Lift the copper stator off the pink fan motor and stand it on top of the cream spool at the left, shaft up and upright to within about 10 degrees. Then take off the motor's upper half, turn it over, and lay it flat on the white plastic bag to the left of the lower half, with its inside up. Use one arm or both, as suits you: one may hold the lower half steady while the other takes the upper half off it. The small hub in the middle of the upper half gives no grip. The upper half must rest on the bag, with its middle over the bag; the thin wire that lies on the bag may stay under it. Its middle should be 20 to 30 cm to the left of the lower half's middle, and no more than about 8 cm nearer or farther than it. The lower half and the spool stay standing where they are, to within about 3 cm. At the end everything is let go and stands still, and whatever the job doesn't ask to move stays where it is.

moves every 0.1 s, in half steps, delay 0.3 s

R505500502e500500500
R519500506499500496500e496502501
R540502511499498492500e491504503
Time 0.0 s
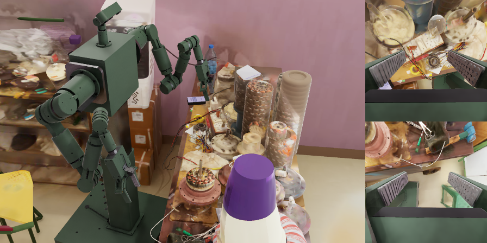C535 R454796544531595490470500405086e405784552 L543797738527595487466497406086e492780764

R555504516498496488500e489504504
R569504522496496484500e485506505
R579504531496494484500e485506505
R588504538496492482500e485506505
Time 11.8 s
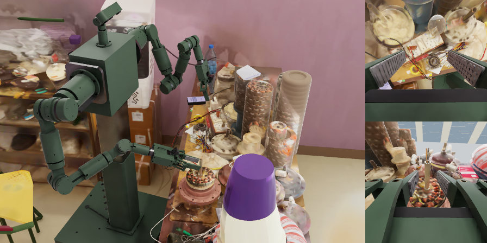C535 R523800599593536509509500400032e380787553 L543797738527595487466497406086e492780764

R509506501501500496500
R508504499
R508504499
R509502501
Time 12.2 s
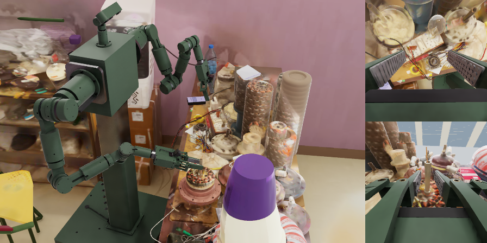C535 R526801599594533509509500400031e379788555 L543797738527595487466497406086e492780764

R506502500
R504500499500500500468
R502500499500500500468
R500500500500500500479
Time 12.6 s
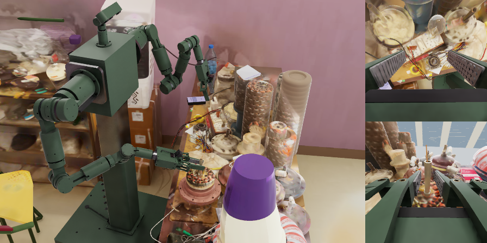C535 R527802599594533509509500400031e380788555 L543797738527595487466497406086e492780764

R500500500500500500483
R500500500500500500483
R500500500500500500483
R500496500
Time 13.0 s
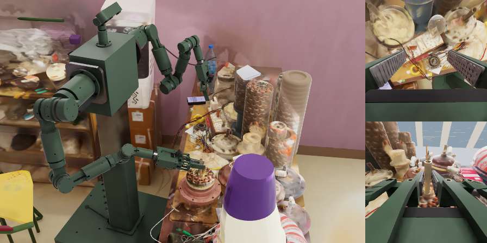C535 R527802599594533509509500400017e380788555 L543797738527595487466497406086e492780764

R500492500
R500484500
R500476500
R503482501
R503492501
hold
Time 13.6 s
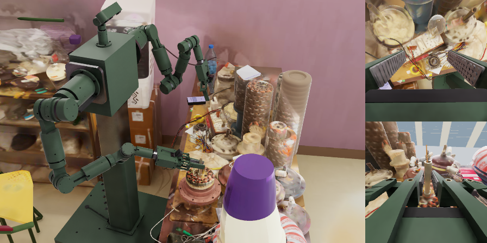C535 R527800599594533508509500400017e381788555 L543797738527595487466497406086e492780764

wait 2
R503484503
R506472506
R523454522500494500490
R539442533500490500490
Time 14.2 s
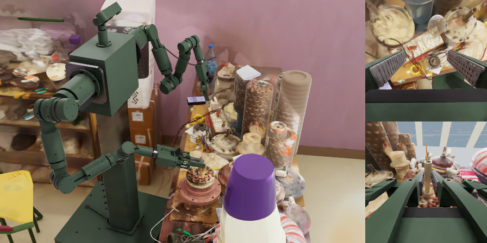C535 R527798599594533508509500400017e384788554 L543797738527595487466497406086e492780764

R557434545501486497490
R566438555501482497490
R569438556499482498490
R569438556500484500490
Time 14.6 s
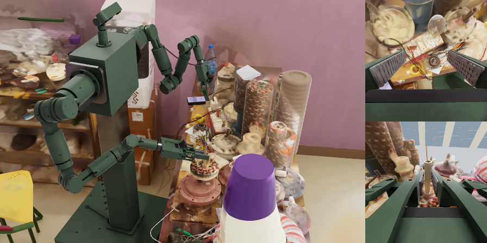C535 R533789604593534514514500401017e394786553 L543797738527595487466497406086e492780764

R566442555500484500490
R563444552499484498490
R544458535499490498490
R526474520499494498490
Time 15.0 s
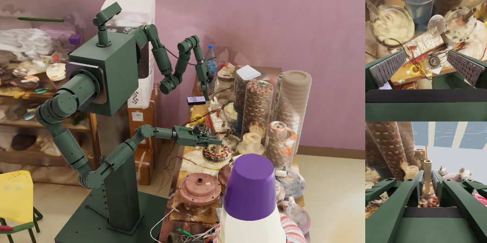C535 R550776618590534527529501404017e415778551 L543797738527595487466497406086e492780764

R512490510
R503496501
hold
hold
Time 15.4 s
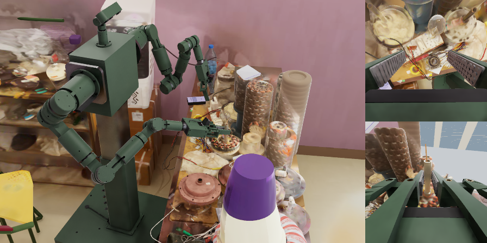C535 R556769623589533532534500406017e425772551 L543797738527595487466497406086e492780764

R505498502e503498503
R518498504e510496511
R534498507502502499490e518494521
R549496512504504499490e527492533
R560494519e532488542
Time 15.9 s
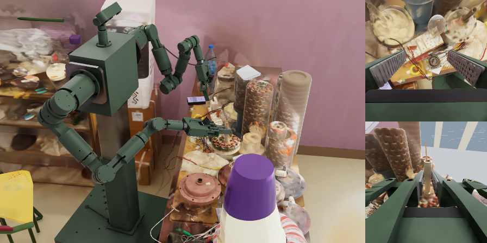C535 R557770624589533532534500406017e426771552 L543797738527595487466497406086e492780764

R568496524501502497490e537484548
R570498530503504497490e537480555
R568502535e537476561
R564504543e536472566
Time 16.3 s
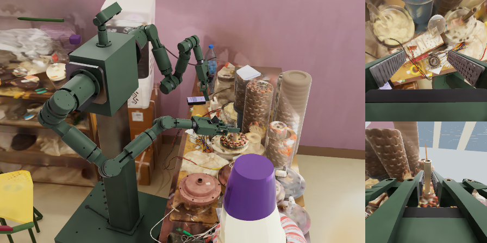C535 R569769627590532531532501405017e432769560 L543797738527595487466497406086e492780764

R557506547e533470567
R549508553e529468568
R539512554498498501490e523468564
R530516555e520468561
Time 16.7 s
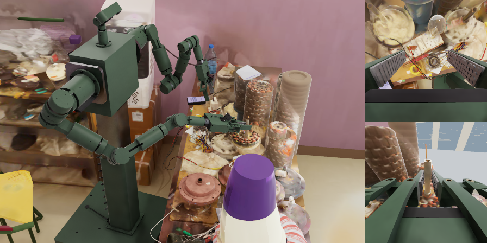C535 R585770636590530530531502405017e440763575 L543797738527595487466497406086e492780764

R523516553499496503490e516468556
R516516550499496503490e512472551
R509512542499496503490e506478540
R505510530e504484528
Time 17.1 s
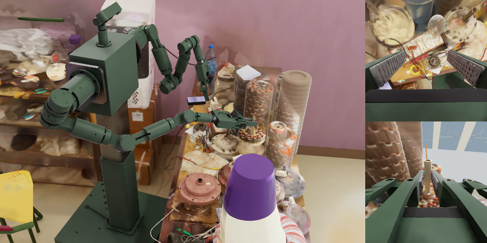C535 R591774646590531531532501405017e445757586 L543797738527595487466497406086e492780764

R502504518e502490516
R500502506e500496506
hold
hold
